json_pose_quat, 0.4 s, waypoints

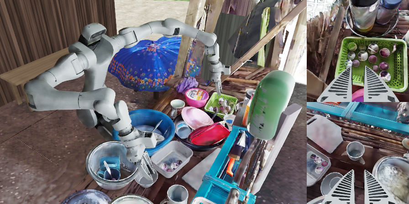R 413 -348 203, 41 8 -91, 31 -95 6, 27. L 407 596 113, 25 12 -96, 19 -98 -7, 34. Base. Camera 803 -963 1080, -43 70 -56, 85 52 0
{"right": {"position": [0.413, -0.348, 0.203], "rotation": [0.003, -0.963, -0.162, -0.214], "gripper": 0.027}, "left": {"position": [0.407, 0.596, 0.113], "rotation": [0.048, -0.986, -0.089, -0.133], "gripper": 0.034}, "base": [0.000, 0.000, 0.000]}

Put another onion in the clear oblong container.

{"right": {"rotation": [0.003, -0.964, -0.161, -0.213], "gripper": 0.028}, "left": {"position": [0.405, 0.604, 0.087], "rotation": [0.053, -0.986, -0.090, -0.128], "gripper": 0.033}}
